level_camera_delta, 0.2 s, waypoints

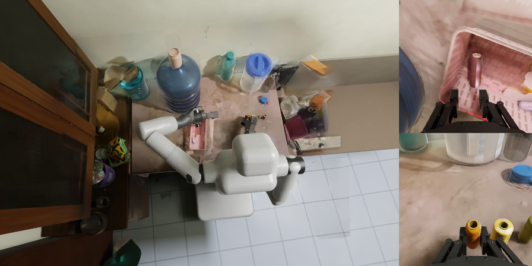R 339 1360 527, 10 40 91, 99 0 -11, 16. L -20 1344 487, -6 97 23, 24 24 -94, 27. Camera 1419, 0 96 29, 100 0 0

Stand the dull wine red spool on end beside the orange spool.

R498501501501499500485 L501514500500500500499
